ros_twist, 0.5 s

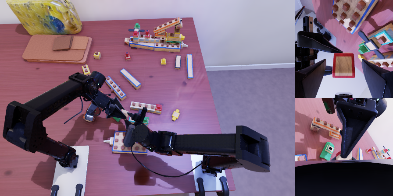R 171 54 144, 69 61 -39, 68 -36 64, 31. L 185 72 144, -31 -79 -53, 71 18 -68, 59. Camera -110 -43 851, 47 2 -88, 4 -100 0

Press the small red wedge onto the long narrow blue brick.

right_twist: {linear: {x: 0.000, y: 0.000, z: 0.000}, angular: {x: 0.00, y: 0.00, z: 0.00}}
right_gripper: {position: 0.000}
left_twist: {linear: {x: -0.002, y: 0.002, z: -0.001}, angular: {x: 0.01, y: 0.02, z: 0.01}}
left_gripper: {position: 0.000}
